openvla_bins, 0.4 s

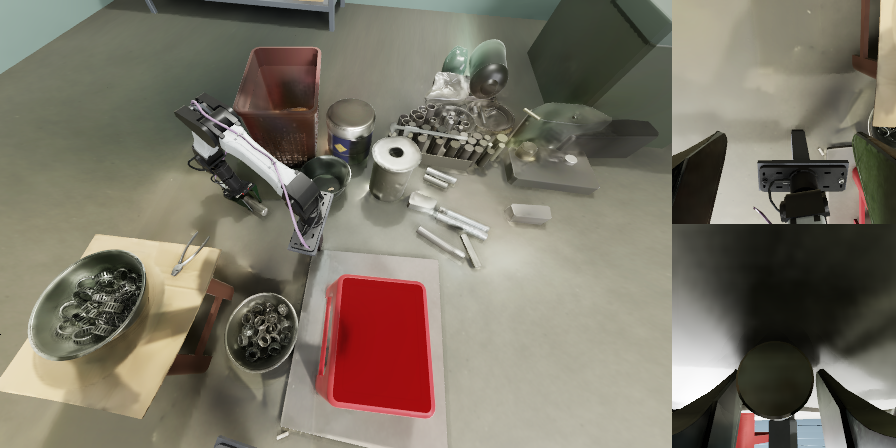R -335 -80 946, 29 62 73, 57 -72 39, 48. L -492 354 151, -45 32 84, 24 -86 45, 87. Camera 811, 0 -47 -88

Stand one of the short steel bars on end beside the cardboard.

126 131 133 128 128 128 145 128 128 128 128 128 128 255
